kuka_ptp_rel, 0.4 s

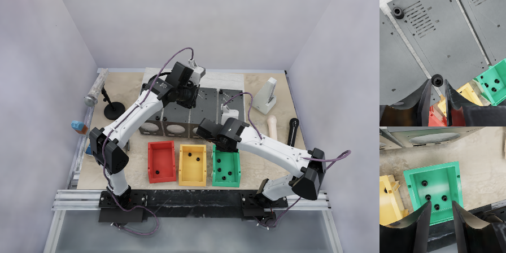R joints 56 82 75 -80 35 63, 188 -142 187, 50 -27 -82, -18 -96 21, 31. L joints -39 104 107 -52 4 -9, 351 6 252, 47 -47 -74, -56 -81 16, 16. Camera -143 22 970, 47 -1 -88, 0 -100 1

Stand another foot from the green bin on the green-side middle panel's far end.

R: PTP_REL {A1 8.15, A2 0.13, A3 -11.43, A4 4.15, A5 0.33, A6 11.85}
R: GRIP(31.4)
L: PTP_REL {A1 6.06, A2 14.52, A3 21.21, A4 -8.14, A5 7.73, A6 8.22}
L: GRIP(11.0)
